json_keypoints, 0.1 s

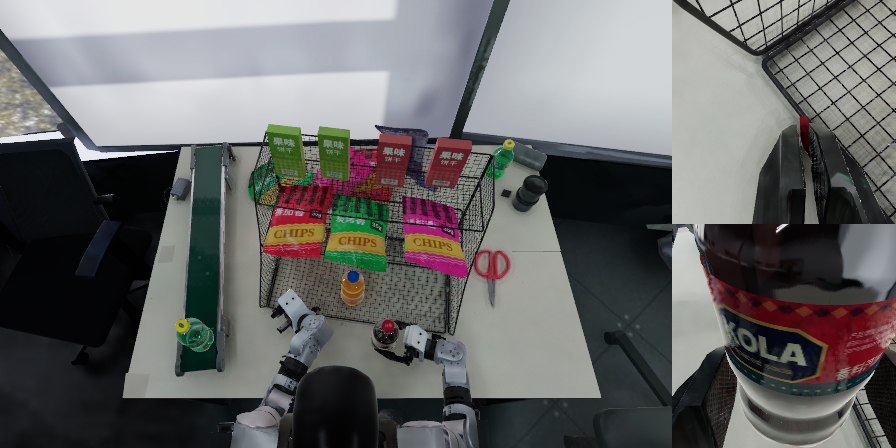R 240 -100 76, 29 93 -22, 96 -29 -1, 61. L 320 148 19, 45 55 -70, 71 -70 -8, 4. Camera -4 -15 1108, 48 3 -88, 2 -100 -2
{"right": {"points": [205.6, -212.4, 102.3, 201.1, -88.4, 76.7, 278.7, -112.3, 76.1]}, "left": {"points": [265.8, 82.3, 103.9, 328.5, 139.7, 18.3, 311.5, 156.3, 20.3]}}

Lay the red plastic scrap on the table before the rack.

{"right": {"points": [205.4, -212.2, 102.3, 220.3, -94.2, 76.5, 259.5, -106.4, 76.1]}, "left": {"points": [231.3, 82.0, 128.7, 302.9, 129.7, 44.4, 290.7, 146.3, 45.9]}}
